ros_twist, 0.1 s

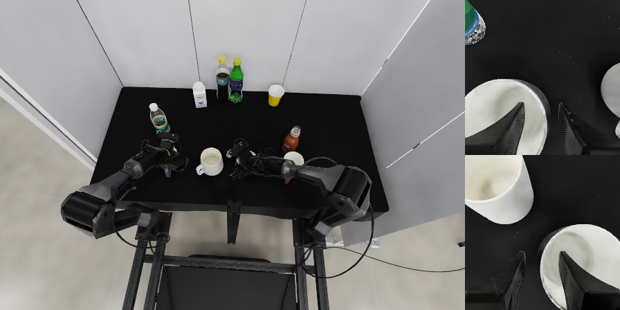R 213 -22 73, 35 33 -88, 68 -73 0, 38. L 247 237 70, 46 -11 -88, -23 -97 0, 37. Camera -192 1 934, 47 1 -88, 5 -100 2

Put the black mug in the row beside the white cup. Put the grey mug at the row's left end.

right_twist: {linear: {x: -0.025, y: -0.034, z: 0.138}, angular: {x: -0.05, y: 0.02, z: -0.01}}
right_gripper: {position: 0.038}
left_twist: {linear: {x: -0.020, y: 0.008, z: 0.104}, angular: {x: 0.00, y: 0.00, z: 0.00}}
left_gripper: {position: 0.038}
